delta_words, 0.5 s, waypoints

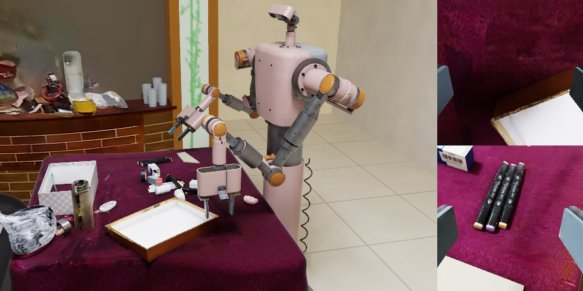R -209 738 2171, -66 62 -42, -63 -15 76, 67. L 2 753 1413, 0 100 -2, -95 -1 -32, 78. Camera 857, 0 34 94, 100 0 0

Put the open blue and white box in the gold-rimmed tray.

R left 30 near 70 tipaway 13 ccw 29 tipright 9 close 9 L up 2 near 2
